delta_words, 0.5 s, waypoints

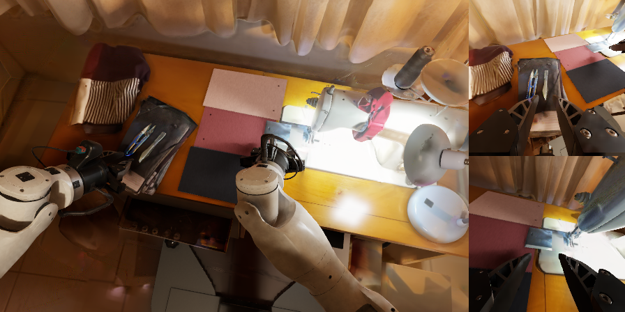R 102 751 339, 25 65 71, 97 -21 -15, 50. L -267 705 296, 39 70 59, 84 0 -55, 26. Camera 800, -1 92 40, 100 1 0

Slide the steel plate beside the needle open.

R up 3 near 8 tipaway 0 open 1 L right 0 open 1
